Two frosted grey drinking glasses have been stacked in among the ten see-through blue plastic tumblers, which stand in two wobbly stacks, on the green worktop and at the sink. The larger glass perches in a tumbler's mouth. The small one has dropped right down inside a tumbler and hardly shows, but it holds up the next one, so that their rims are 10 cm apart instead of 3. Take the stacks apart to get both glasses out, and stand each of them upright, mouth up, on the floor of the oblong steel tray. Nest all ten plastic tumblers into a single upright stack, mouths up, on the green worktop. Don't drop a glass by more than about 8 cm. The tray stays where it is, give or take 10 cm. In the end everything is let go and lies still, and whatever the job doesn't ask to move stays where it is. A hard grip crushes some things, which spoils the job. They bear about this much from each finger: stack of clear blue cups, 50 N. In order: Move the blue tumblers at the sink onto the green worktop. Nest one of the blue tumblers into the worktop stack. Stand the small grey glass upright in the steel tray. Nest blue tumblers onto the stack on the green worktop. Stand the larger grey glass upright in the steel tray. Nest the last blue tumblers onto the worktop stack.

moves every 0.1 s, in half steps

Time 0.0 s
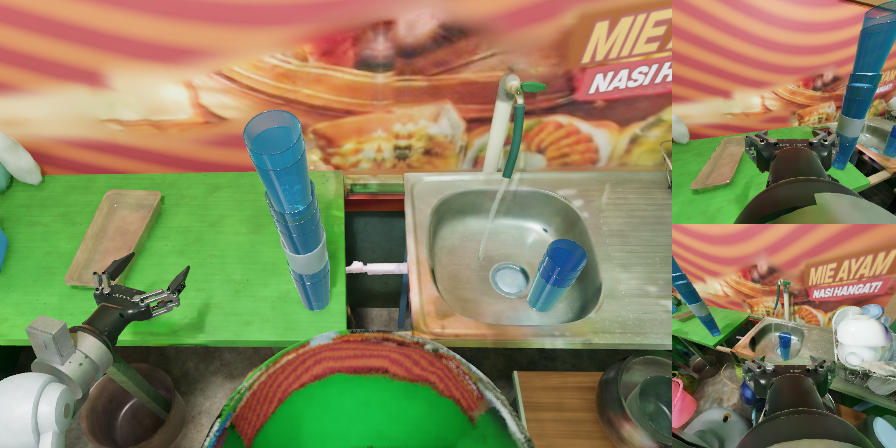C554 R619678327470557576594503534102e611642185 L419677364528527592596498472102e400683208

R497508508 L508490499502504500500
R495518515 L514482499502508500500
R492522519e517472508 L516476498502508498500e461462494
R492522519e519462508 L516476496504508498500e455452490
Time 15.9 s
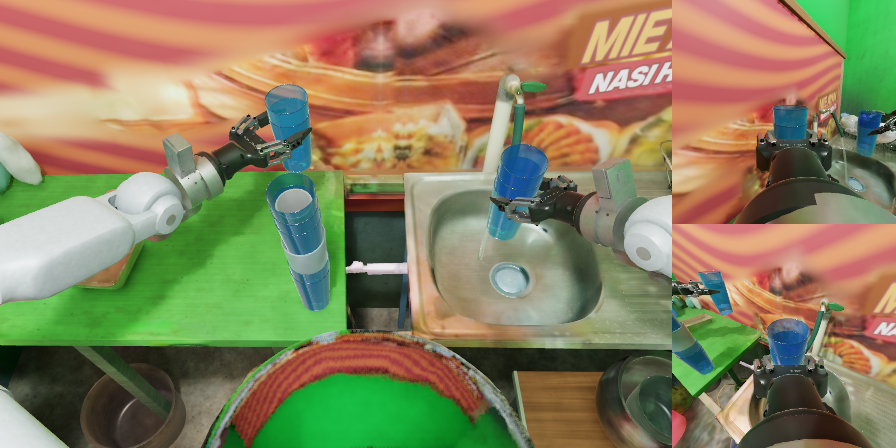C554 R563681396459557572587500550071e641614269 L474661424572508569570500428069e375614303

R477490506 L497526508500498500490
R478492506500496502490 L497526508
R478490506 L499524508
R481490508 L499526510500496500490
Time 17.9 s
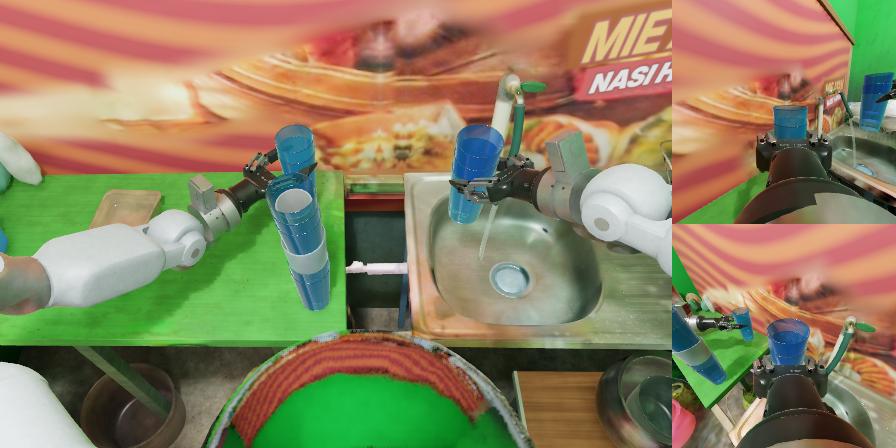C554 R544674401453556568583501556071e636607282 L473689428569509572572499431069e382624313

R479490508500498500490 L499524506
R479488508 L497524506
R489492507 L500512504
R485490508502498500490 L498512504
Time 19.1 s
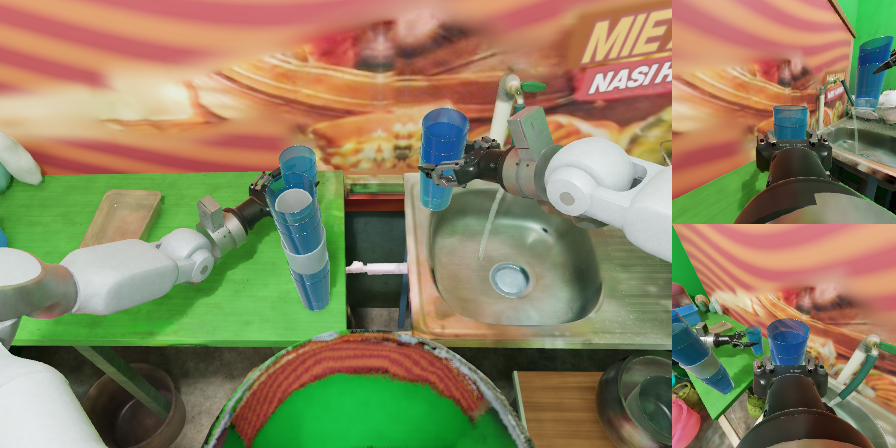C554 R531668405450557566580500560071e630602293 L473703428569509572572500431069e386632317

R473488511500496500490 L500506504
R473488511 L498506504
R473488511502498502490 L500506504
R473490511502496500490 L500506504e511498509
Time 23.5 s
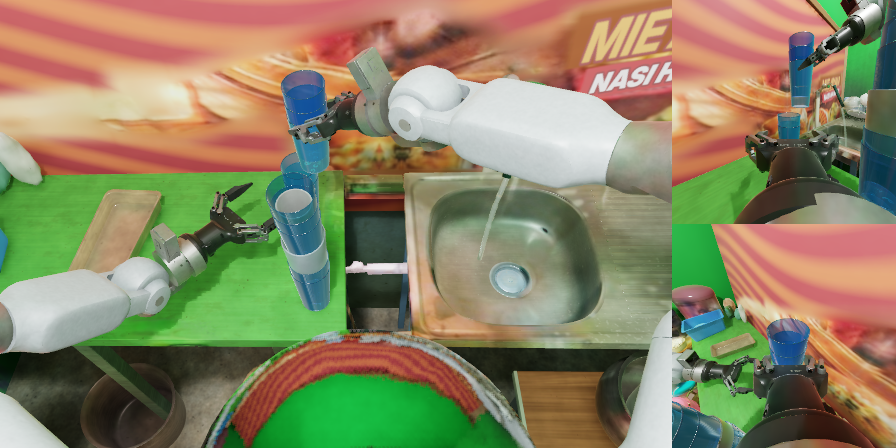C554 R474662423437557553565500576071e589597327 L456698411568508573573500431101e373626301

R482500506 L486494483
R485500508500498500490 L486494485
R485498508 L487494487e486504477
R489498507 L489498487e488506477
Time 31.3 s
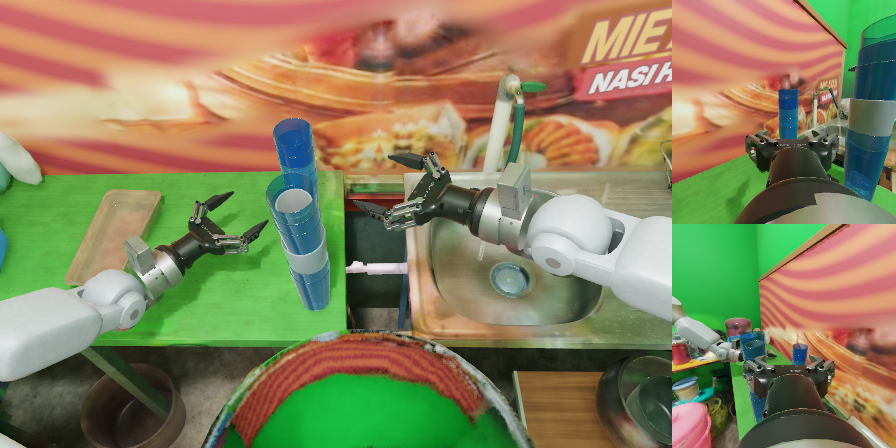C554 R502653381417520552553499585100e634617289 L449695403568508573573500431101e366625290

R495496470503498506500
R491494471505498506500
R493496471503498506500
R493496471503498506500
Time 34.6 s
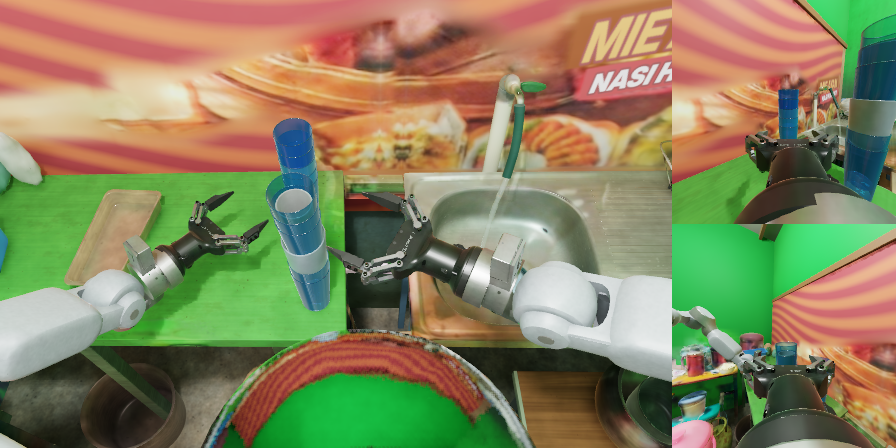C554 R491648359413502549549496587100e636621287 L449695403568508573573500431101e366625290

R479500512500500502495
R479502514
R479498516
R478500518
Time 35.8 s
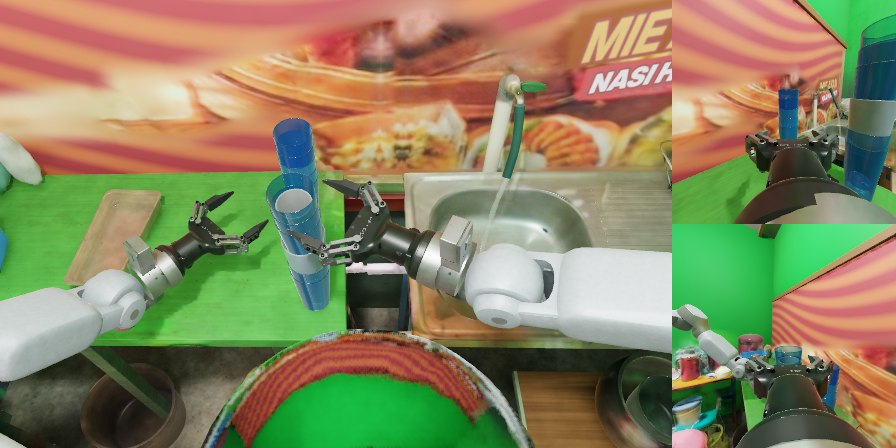C554 R477648366412501548548497587096e626621304 L449695403568508573573500431101e366625290

R476500518e475488531
R480500518
R480498518
R478496518
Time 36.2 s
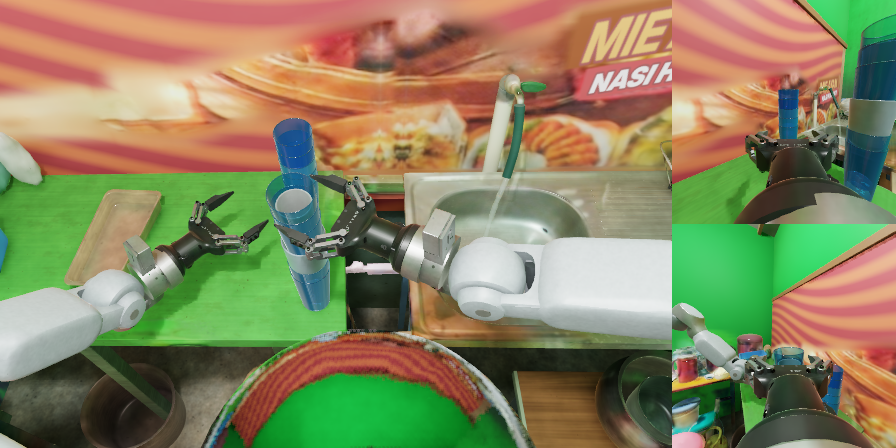C554 R472648369412501548548497588096e621619309 L449695403568508573573500431101e366625290

R476498518
R483500516
R495498511500502500460
R501498506500502500460
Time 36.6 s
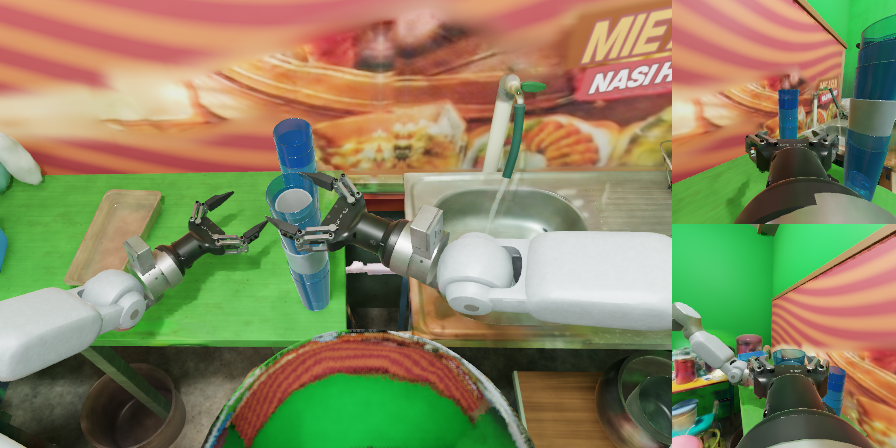C554 R469648371413501549549496587079e619619312 L449695403568508573573500431101e366625290

R500498504500500500468
R500500502500500500483
R502498504500500500483
R502498502500500500483
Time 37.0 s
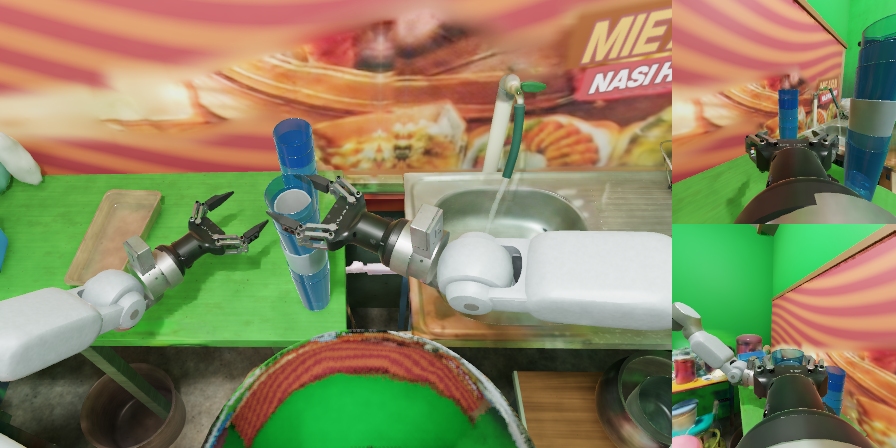C554 R469648371413501549549497587072e619619312 L449695403568508573573500431101e366624289

R500482502 L499490494504498504460
R500464502 L499478486511496507460
R498432498 L499462474517494510460
R497414494 L501450466521492512460
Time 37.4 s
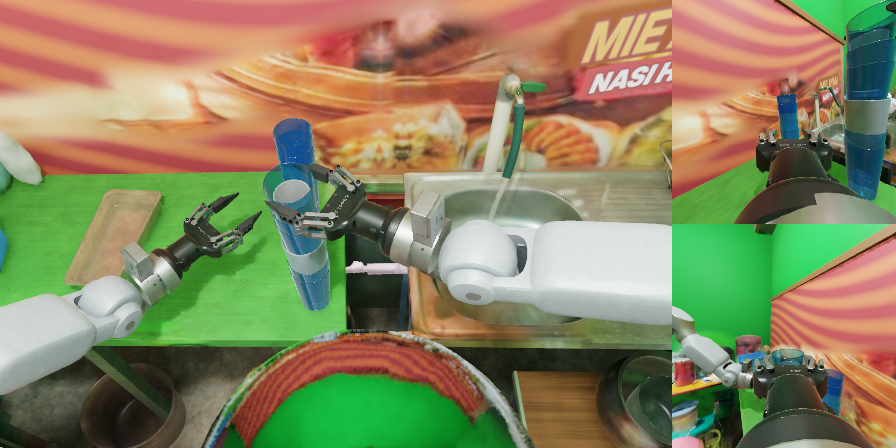C554 R470641372413503549549497587072e620616311 L448690400565506576575512435055e364624283

R497402492 L502438460525490514460
R497404494 L506436455528490517460
R495404494 L506434455530488517474
R495404494506500499490 L504434455530488515487
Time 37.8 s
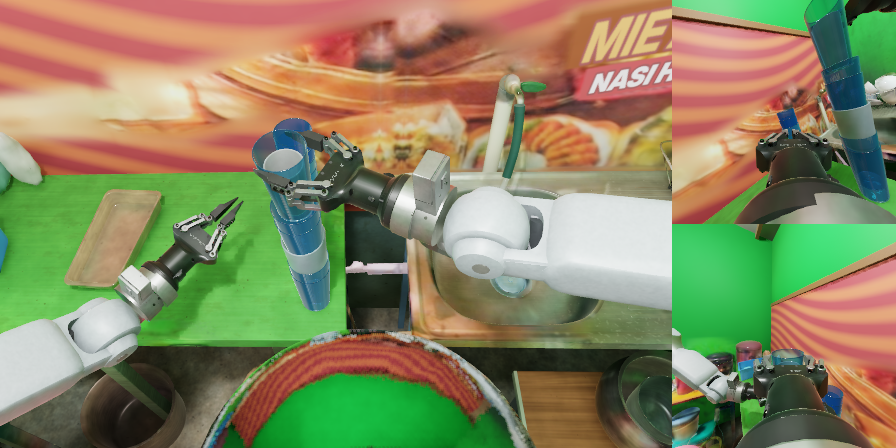C554 R469624371413503549549497587072e620609308 L447677392558498582577535447008e360625269

R498436498512500497490 L505450465521492512500
R498468500516500494490 L504464478515496507500
R498494504513500493490 L504470483513496507500
R499494506513500493490 L500472484513494507500
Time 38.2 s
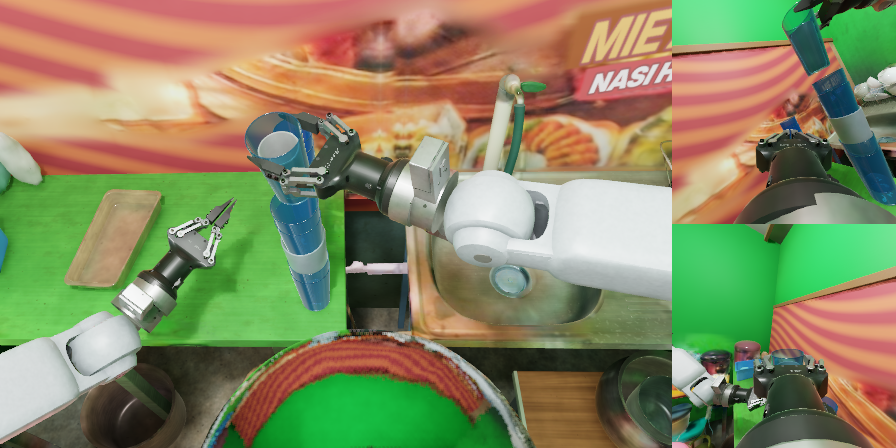C554 R468618371413502549548487587072e620605308 L447670387554492584576546455005e359626261

R499494508511500493490 L502472484513496507500
R499494506513500493490 L500474484511496507500
R499494506515500492490 L498472484511494507500
R499496506513500493490 L500470484513494507500
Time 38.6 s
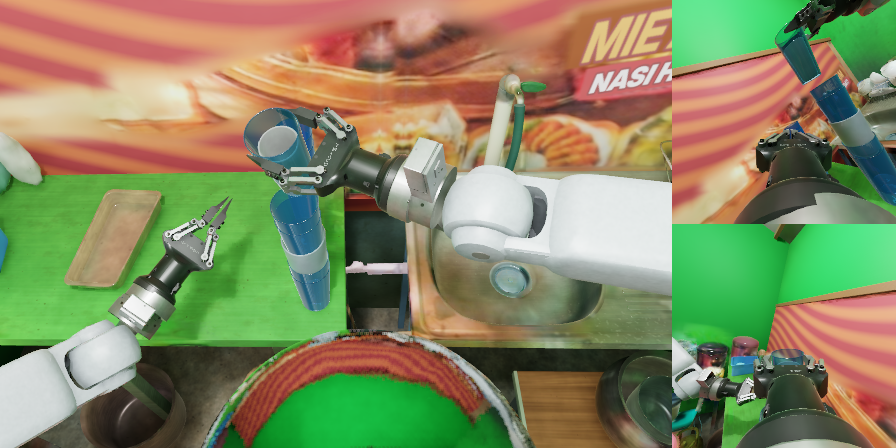C554 R468617372413502549547476585072e619603308 L447665384552488585575554462005e359627256

R499494508513502493490 L502472484513496507500
R499494508513502493490 L500474484513496507500
R499494506513500493490 L498474484513496507500
R501496506515500492490 L500474484511496507500
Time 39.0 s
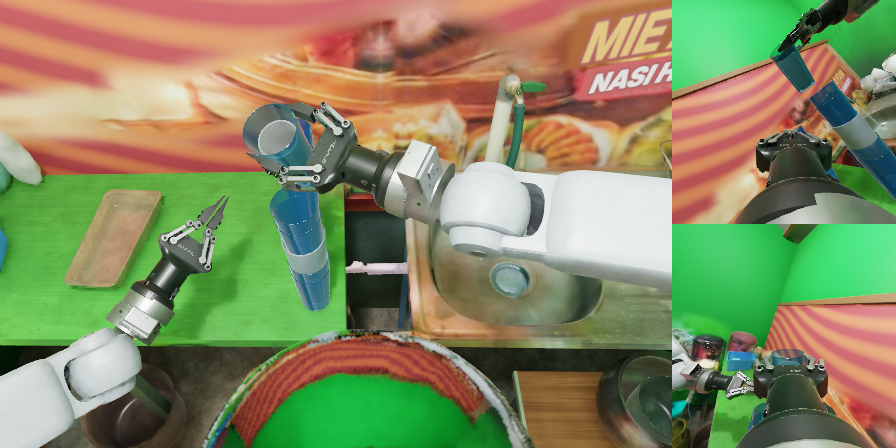C554 R467617373413502549546466582072e618602308 L446660380550483585573561469005e359628252

R499496506515500492490 L500474484511494507500
R499496508513500493490 L500470484513494507500
R499494508513500493490 L500472484513496507500
R501494508513502493490 L498474484513496507500
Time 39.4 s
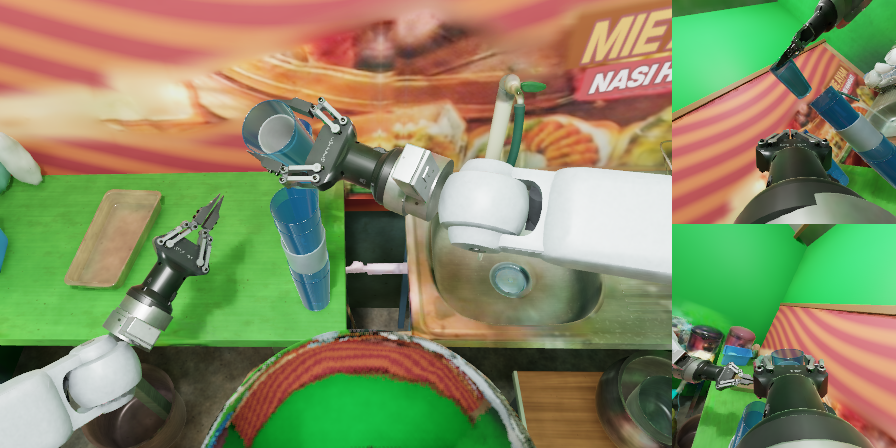C554 R467617374413502550544456578072e617600308 L446655377548478585570567477005e359628248

R499496506513502493490 L498474484513496507500
R498496504515500492490 L500474484513494507500
R499496506515500492490 L500474484511494507500
R501494508514500495490 L502476482511496507500
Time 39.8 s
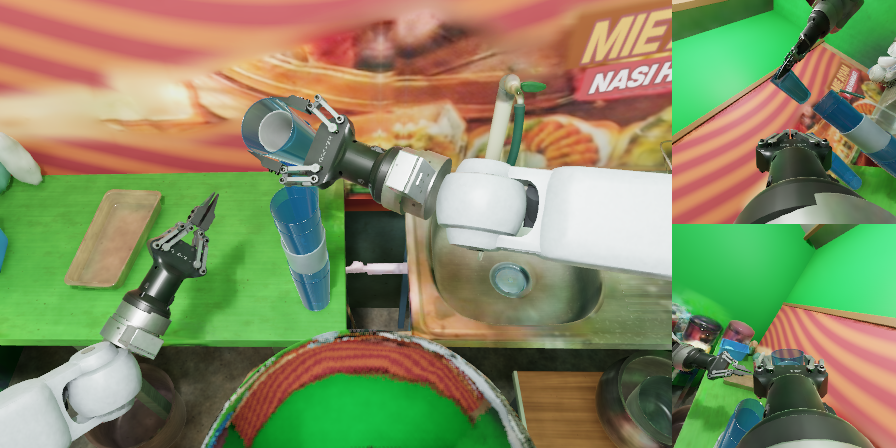C554 R467617375413502550541446574072e617598308 L446650374546474585567573486005e359629245

R501494506508500497490 L499482488509498505500
R501494506510500495490 L501484490509498505500
R498494504513500493490 L501478488511496507500
R499496506515502492490 L503474486511494507500
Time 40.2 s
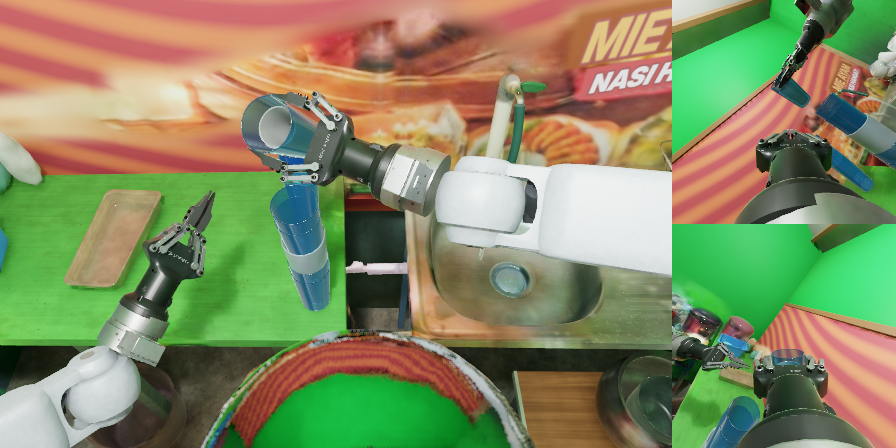C554 R466616375414502550539439569072e616597308 L446646371545470584564577493005e360630242

R499496506515502492490 L503472486513494507500
R499496506513500493490 L503474486513496507500
R499494506513500493490 L505476487511496507500
R499494508515500492490 L507474489513494509500
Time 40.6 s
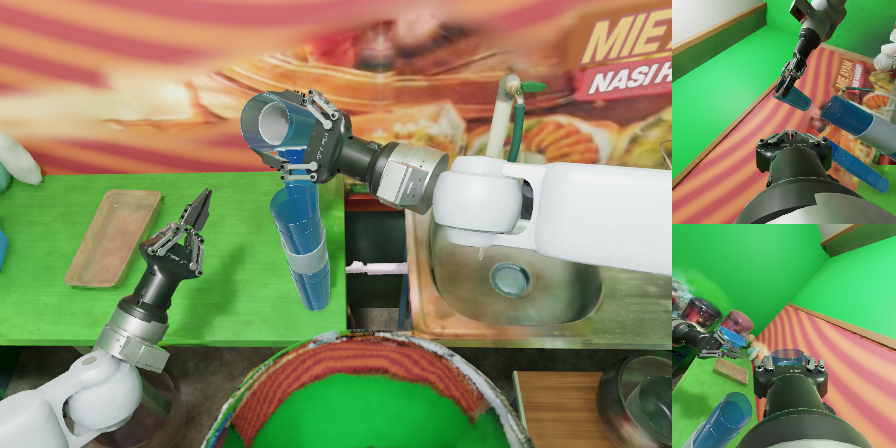C554 R466616376414502550535430563072e615595309 L446641369544465583559580502005e360630240

R499494508515500490490e496498502 L511468489515494509500
R499494510515502490490 L511472491515494509500
R499492506512500495490 L509480493511498505500
R498494504512500495490 L512482497509498507500
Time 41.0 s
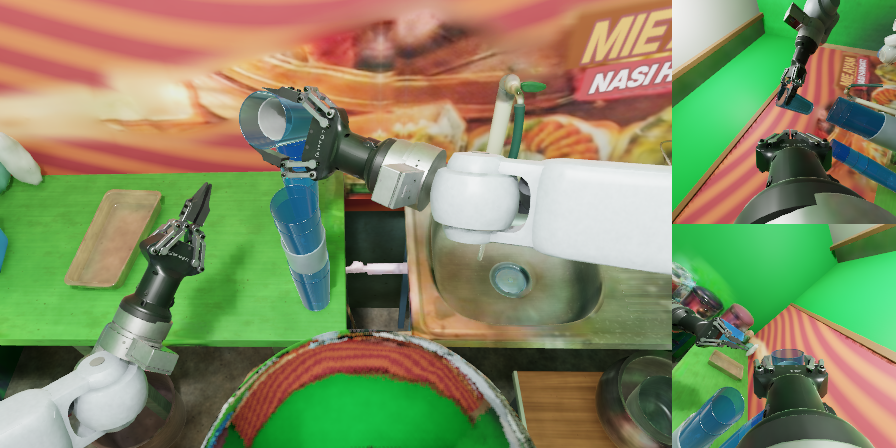C554 R466616377414502551531423556072e614595309 L448636367543460581555583512005e360630242

R501494506515500492490 L514478499513494509500
R499494506517500492490 L520472496515494509500
R499494508517502492490 L522476496513496509500
R501496506512502495490 L514482497509498505500
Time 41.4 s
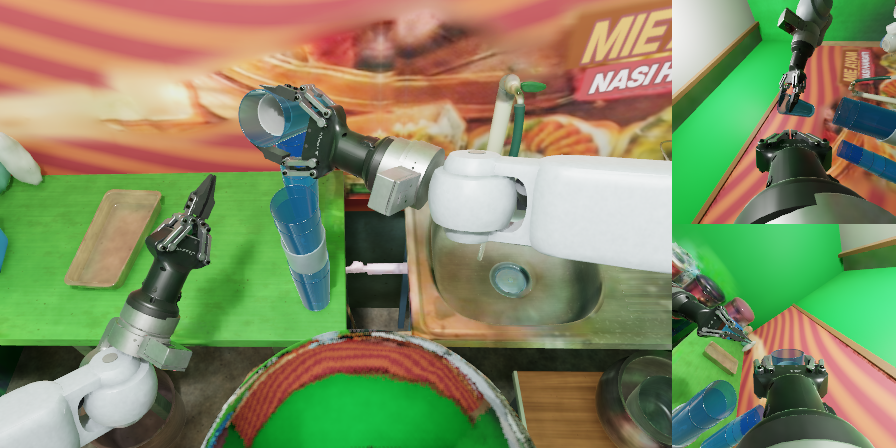C554 R465615378414502551527416547072e613593309 L451631367542456579549585522005e359629248

R501494506512500495490 L514486501511498505500
R499494506513500493490 L518482504513496509500
R499494508515500492490 L523482506513494509500
R499494508515500492490 L521482506513494509500
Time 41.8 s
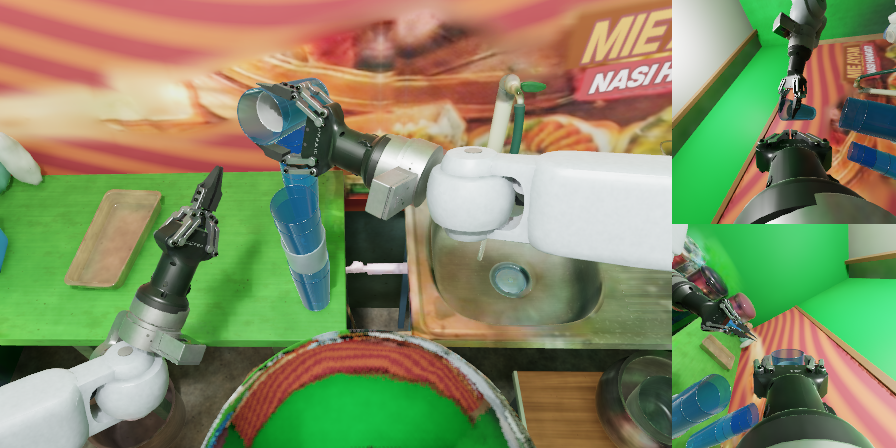C554 R465615379414501551522411539072e612591309 L455628367542451576543585531005e359627255

R501494508513502493490 L521486506511496507500
R501494506511502493490 L515486507509496507500
R498494504512500495490 L515490507507498505500
R499496506512500495490 L515490507509498505500
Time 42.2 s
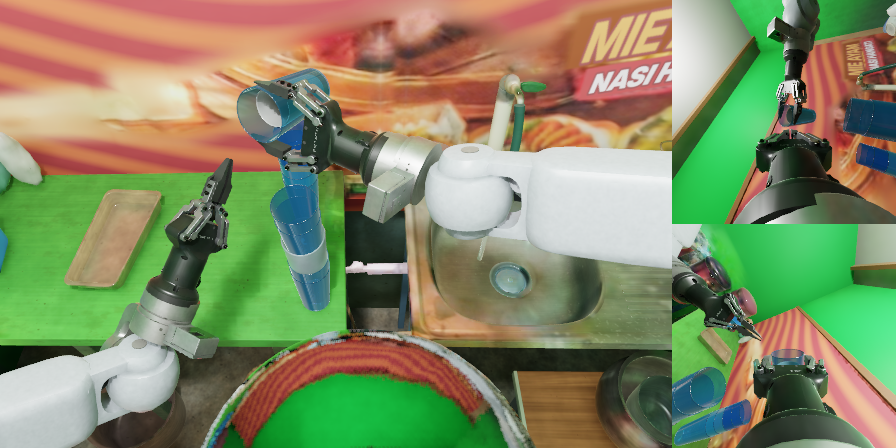C554 R464615380414501551518407532072e611590309 L458625368542448574539584537005e359626263

R501496506510500495490 L513490507509498505500
R501494506508502495490 L511492507507496505500
R501494506508502495490 L509494507504496504500
R498494504508500497490 L511494505504498504500
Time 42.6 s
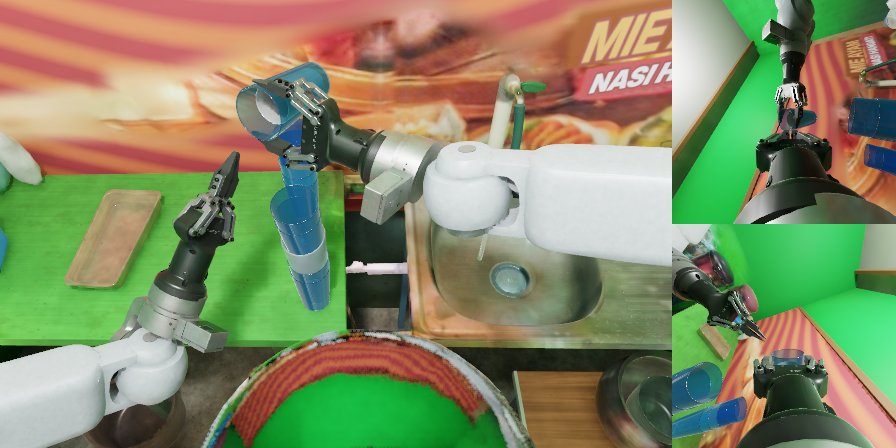C554 R464615380414502552515405527072e610588309 L461623369543446573535584541005e360624269

R500496504508500497490 L509494505
R500496504506500497490 L507494505504498502500
R500494504508500497490 L507494505506498503500
R501494506510500495490 L507498505504498504500
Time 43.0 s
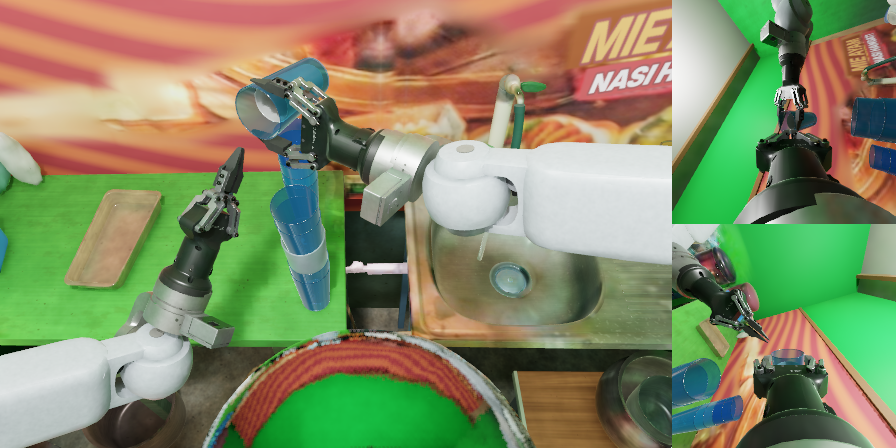C554 R464615381414501551512404523072e609588309 L462622370543445571533583545005e361623272

R501496506510502495490 L506496503504498504500
R501494506510502495490 L508496503
R498494504510500495490 L507496505504498502500
R500494504510500495490 L507494505504498504500
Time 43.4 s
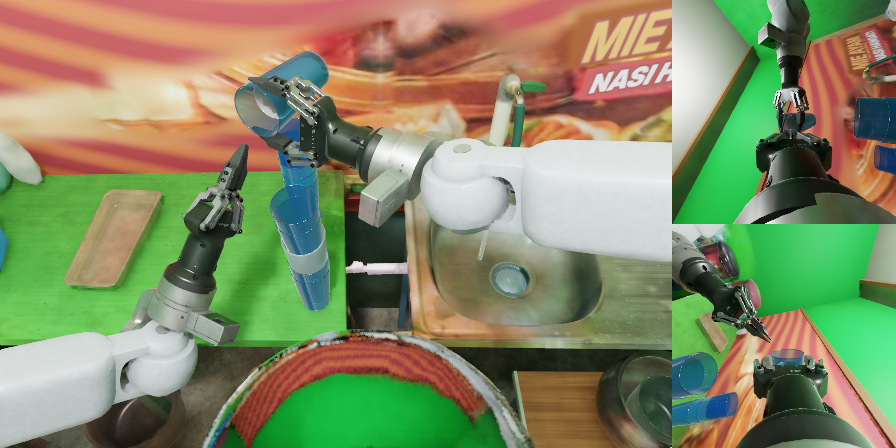C554 R464614381415501552509402517072e608586309 L464621370543443570532582547005e362623276

R501496506510500495490 L507496505504498504500
R500496504506500497490 L504496504
R501494506510500497490
R499492508515502492490
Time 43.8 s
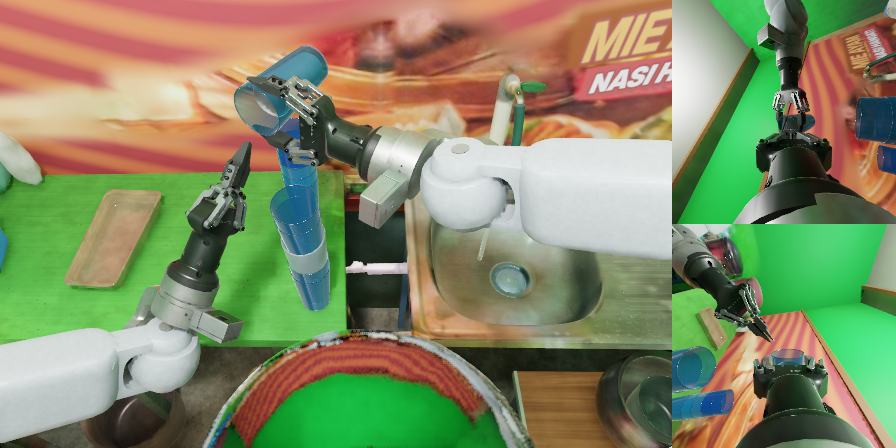C554 R464614382415501552506401511072e608586309 L465620371543443570530582549005e362622277

R501494508510502495490
R500494502e502504502
R502496502
R502496504
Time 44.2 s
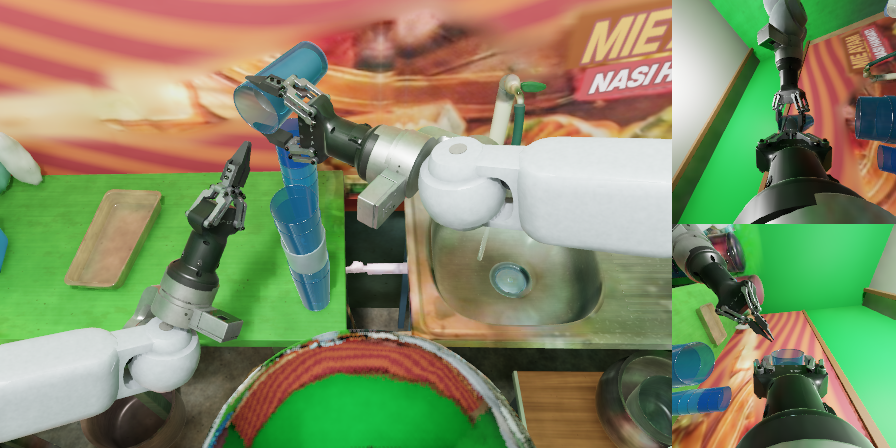C554 R463614382415501552504400509072e607585310 L465620371543443570530582549005e362622277

R502496502
R502496502
R500496502
hold
hold
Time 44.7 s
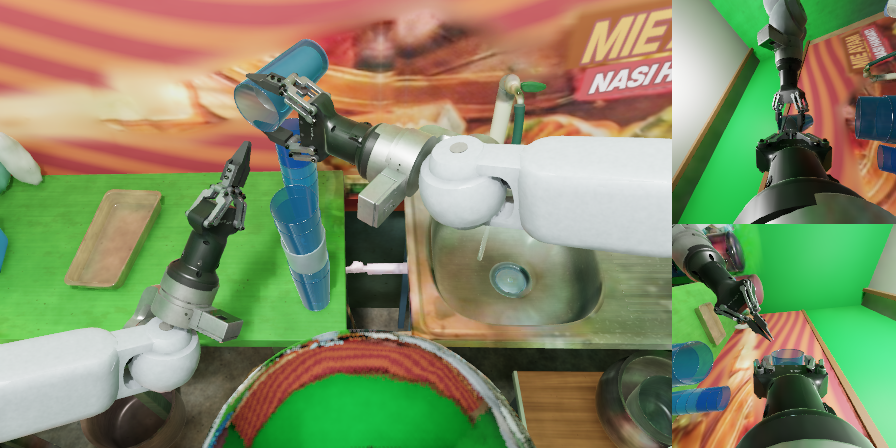C554 R464614383415501552504400508072e608585310 L465620371543443570530582549005e362622278

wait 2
L505492508
L510486517
L512482519
L510484519
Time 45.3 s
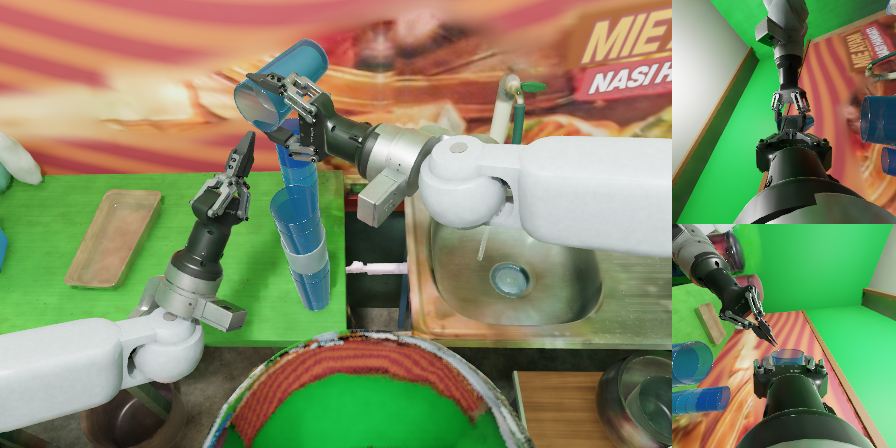C554 R464614383415501552504400508072e608585310 L466618374543443570530582548005e363621280

L510484517
L510486515
L507486513
L505488514
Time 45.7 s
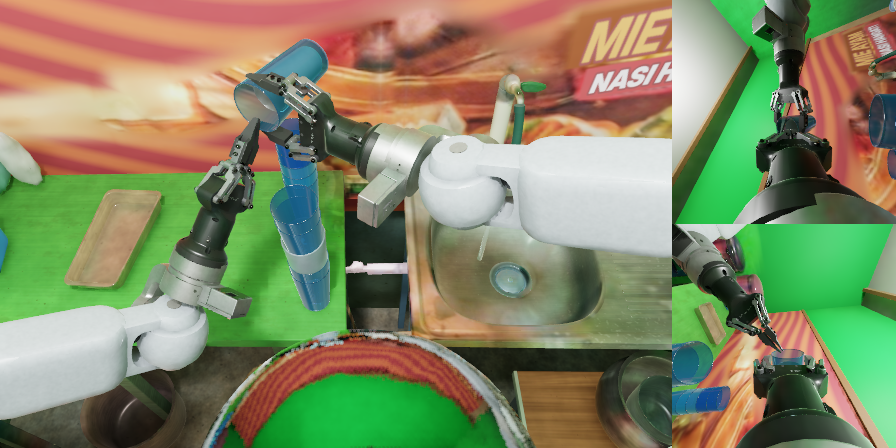C554 R464614383415501552504400508072e608585310 L468615377543443570530582549005e364620283

L505490512
L507492509
L507492509
L505494506
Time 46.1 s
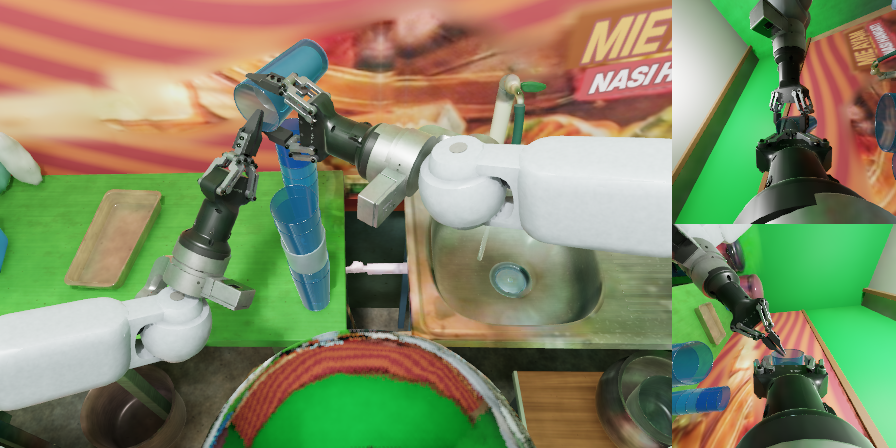C554 R464614383415501552504400508072e608585310 L469614379543443570530582549005e365619285

R500500500504500498490 L503494506
L503494506
R502500500504500498490 L505492506
R502500500506500495490 L505494508
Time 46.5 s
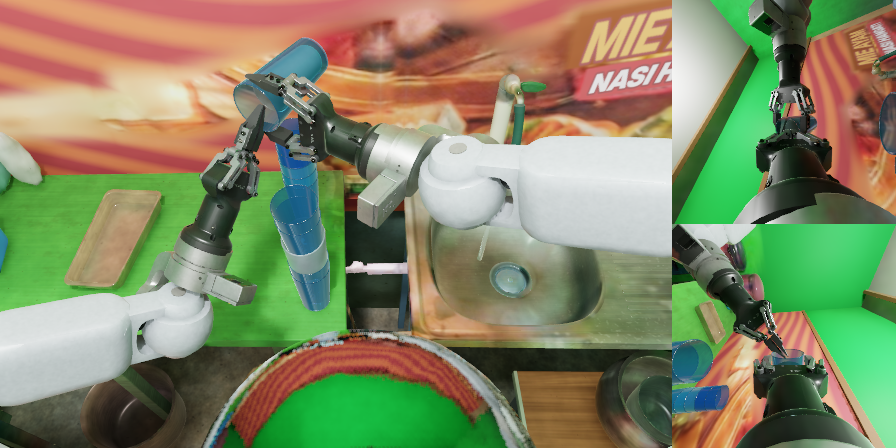C554 R464614382415501552503400506072e607585310 L470613380543443570530582549005e365619286

R500500500508500495490 L503492508
R500502500506500495490 L503492508
R500502500506500495490 L505492508
R500500500506500495490 L505494508
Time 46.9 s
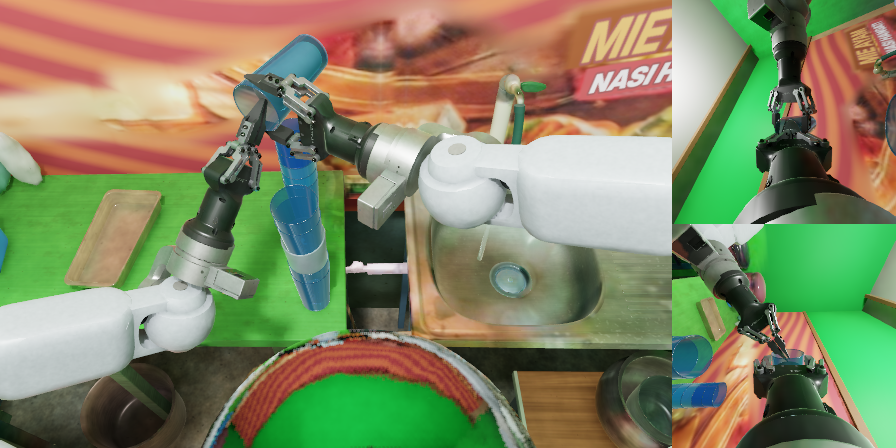C554 R463613382415501552501400502072e607584309 L470612382543443570530582549005e366618288

R500502500506500497490 L505494508
R502502502506500497490 L505494508
R502502500506500495490 L505494506
R500502500519500488490 L500496502
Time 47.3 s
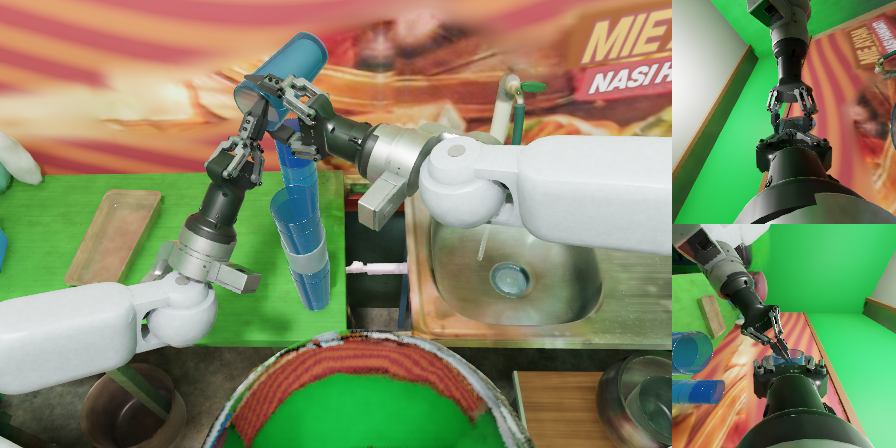C554 R464614383415500552498400497072e606583309 L471611383543443570530582549005e366618289

R500500500532500481490
R500502500534500479490
R500502500534500477490
R500502498536500476490
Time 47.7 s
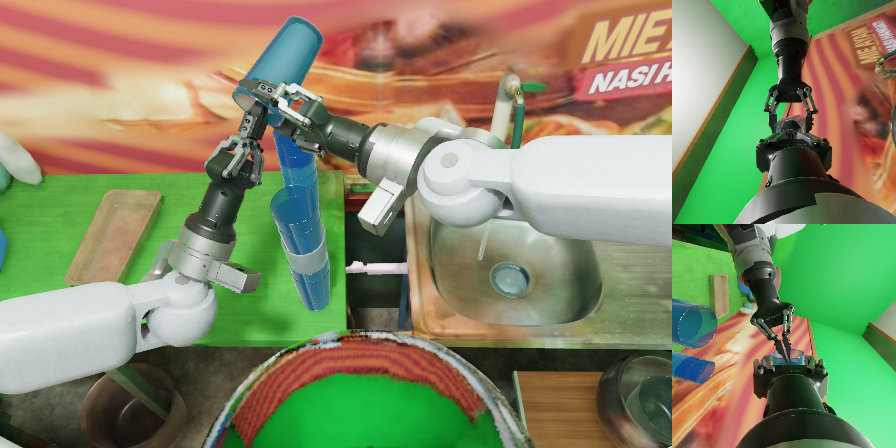C554 R463614383415500552483405472072e603578307 L471611383543443570530582549005e366618289

R502500500536502476490
R502502500534500479490
R500504496532500481490e487482493
R500506500517500488490e494494499
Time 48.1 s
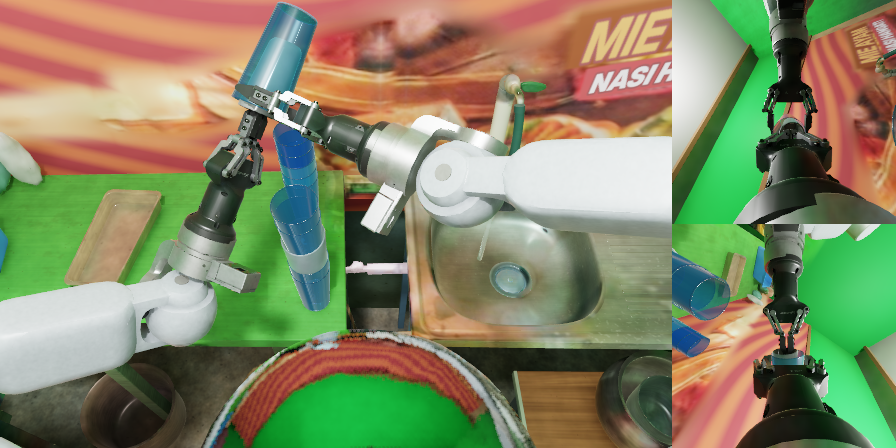C554 R464613383415499553471417452072e600574306 L471611383543443570530582549005e366618289

R500506498
R500504498
hold
L502498500500500500526
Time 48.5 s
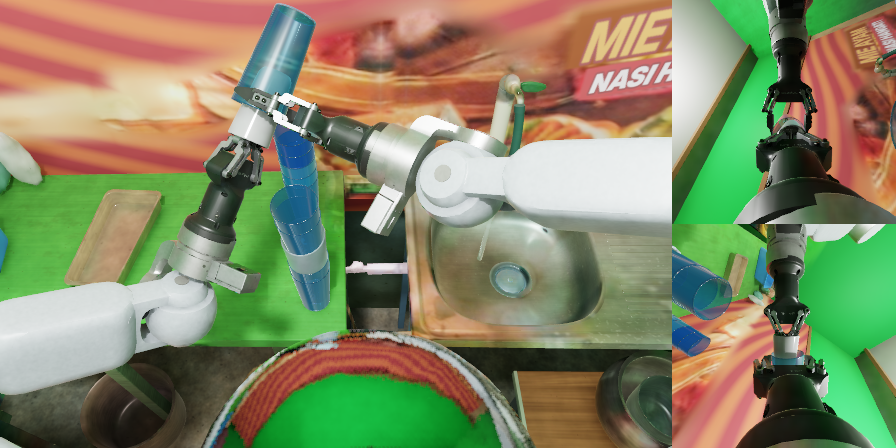C554 R464613383415500552470418452072e600573306 L471611383543443570530582549008e366618288

L502498500500500500526
L500498500500500500519
L500500500500500500517
L500500500500500500517
L500500500500500500517
L500500500500500500517
L500500500500500500517
L500500500500500500517
L500500500500500500517
R505496506 L495506490500500500517
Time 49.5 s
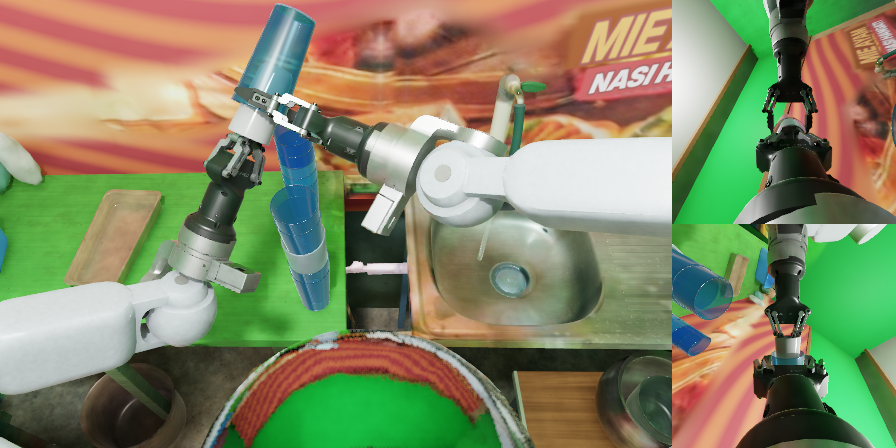C554 R464614383415501552470418451072e600573306 L471611383543443570530582549013e366618288

R509490511 L490514483500500500517
R512484519 L486520479500500500517
R510486517 L491514487500500500517
R510488515 L491514487498500500517
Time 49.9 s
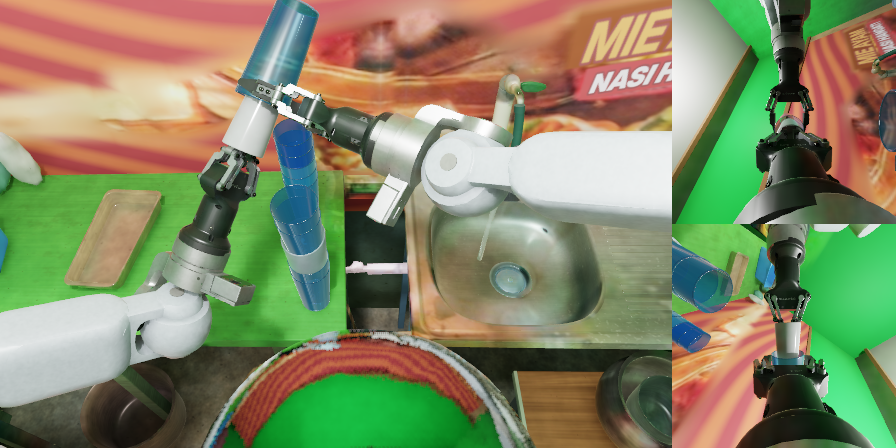C554 R465612385415501552470418451072e601573305 L469613379543443570530582549013e365619285

R509488513 L488516483498500500517
R510486515498502502490 L484522481498500500517
R510488515 L486520481498500500517
R510486515 L486520481498500500517
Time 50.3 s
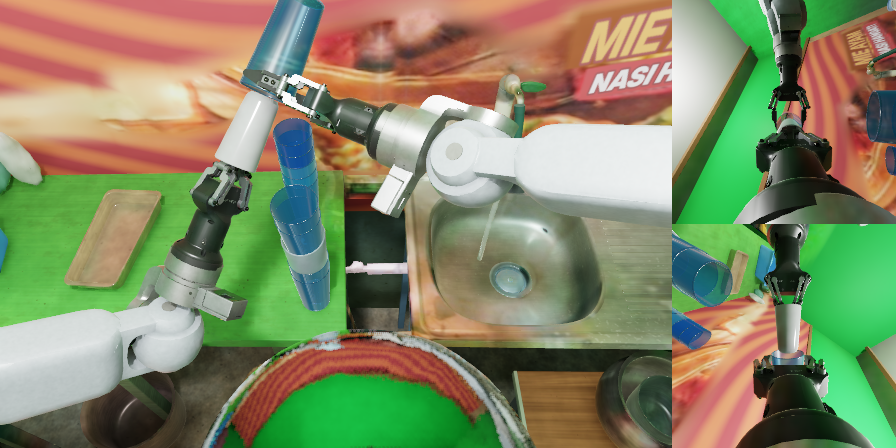C554 R467610387415501552470417452072e602573304 L466617376543443570530582548013e363621280

R505488512 L493512489498500500517
R505492508498500502490 L486512497494500501517
R502496504494500505490 L480514502490498501517
R504494504493500507490 L472516503490496501517
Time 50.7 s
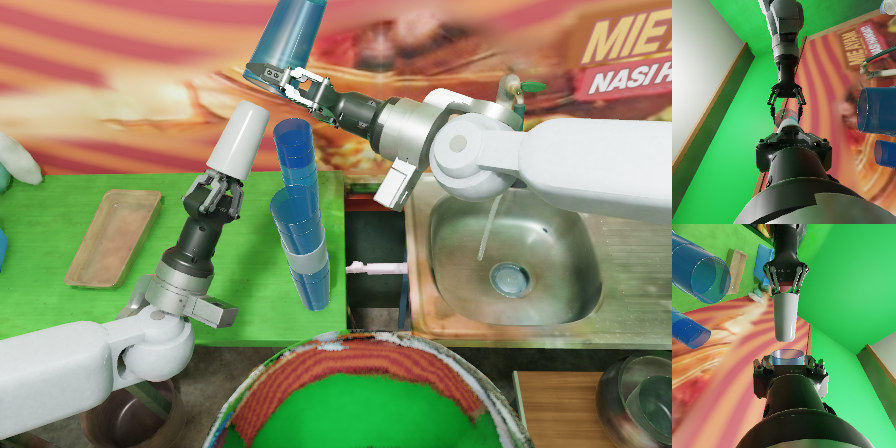C554 R467609388415501552471416454072e603574304 L463620375543447573528585545013e361622274

R502496502492500505490 L478514500490498501517
R502494504494502505490 L474516501490498501517
R502494502494500505490 L480512500492500501517
R502498500492500505490 L478512504490498503517
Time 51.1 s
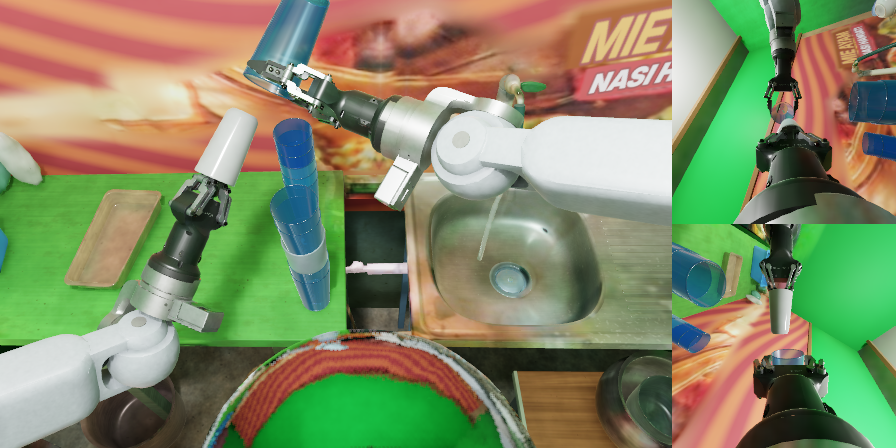C554 R468609388415501552473413458072e604574304 L458623376542453578527588538013e360625264

R502500500492500505490 L477510506488498503517
R500500498493500507490 L474508505488498501517
R500502496491500507490 L476508504488498501517
R499502494491500507490 L477508506488498501517
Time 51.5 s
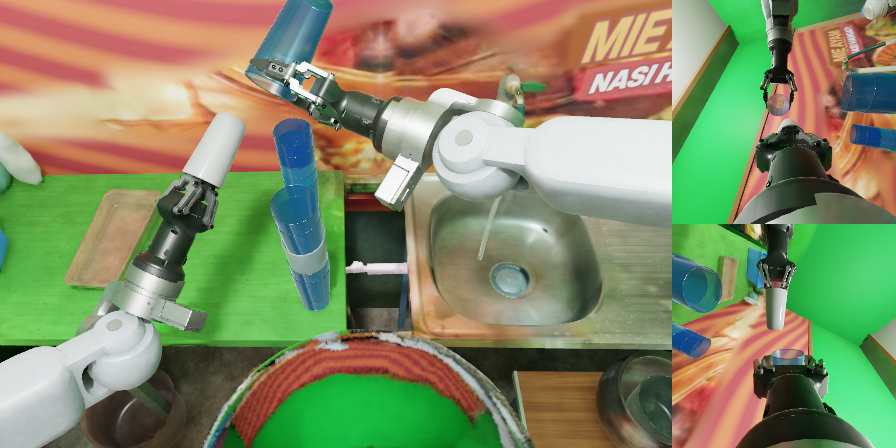C554 R468609388415501552477410463072e605576304 L453626378542462582525592530013e359629254

R499500494491500507490 L475508507490498503517
R500502496492500505490 L482504504494498501517
R500502496492500505490 L482506504492498501517
R499502494490500505490 L480510506488498503517
